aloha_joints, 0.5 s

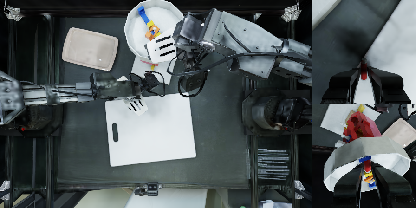R joints -21 6 -9 -8 71 -129, 192 -34 257, 25 28 -93, -39 91 17, 10. L joints 10 21 14 -3 59 -26, 49 92 20, -8 9 -99, -81 -59 1, 11. Camera 15 -8 701, 3 -1 -100, 0 -100 1
[0.174, 0.374, 0.241, -0.056, 1.028, -0.457, 0.18, -0.365, 0.103, -0.152, -0.139, 1.241, -2.256, 0.17]

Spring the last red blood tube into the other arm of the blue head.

[0.174, 0.374, 0.241, -0.056, 1.028, -0.457, 0.00, -0.366, 0.099, -0.150, -0.149, 1.238, -2.322, 0.00]
